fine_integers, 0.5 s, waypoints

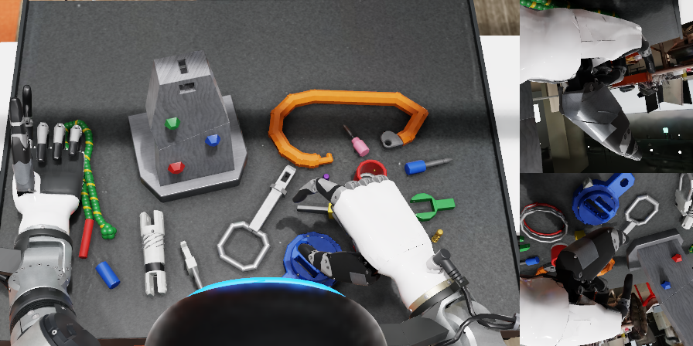R 287 -56 114, 29 71 -64, 84 12 53, 47, tips 6 68 185, -5 132 181, -14 82 116, -32 84 115, -51 89 116. L 437 262 121, 76 16 63, -61 -14 78, 96, tips -2 -37 184, -9 -154 179, -21 -81 116, -38 -83 114, -56 -87 113. Camera 2 17 861, 42 -3 -91, -1 -100 3
28662,-5609,11387,-15282,-22141,-12390,4670,550,6841,18469,-509,13230,18098,-1441,8166,11572,-3200,8367,11494,-5064,8857,11609,43734,26202,12069,6414,7825,16506,9600,-155,-3716,18433,-925,-15412,17867,-2094,-8105,11585,-3772,-8263,11374,-5571,-8720,11266

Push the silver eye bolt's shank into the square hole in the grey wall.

30538,-3741,9756,-14006,-29129,-7025,2987,540,7554,18344,-524,12614,17991,-1441,8167,11571,-3200,8367,11494,-5064,8857,11609,43735,26204,12071,6413,7825,16506,9600,-155,-3716,18432,-925,-15412,17867,-2094,-8105,11585,-3772,-8263,11374,-5571,-8720,11265
